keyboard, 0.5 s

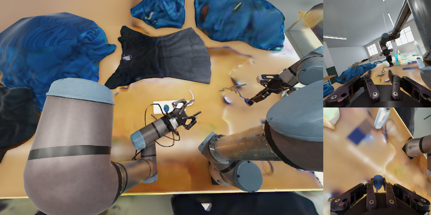R 525 610 296, -28 94 -17, -74 -33 -59, 33. L 166 511 217, 85 1 52, 48 34 -81, 58. Camera 764, 1 92 38, 100 -1 0

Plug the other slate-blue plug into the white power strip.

R> a129 r43 s13 k33 e24 j13 x33
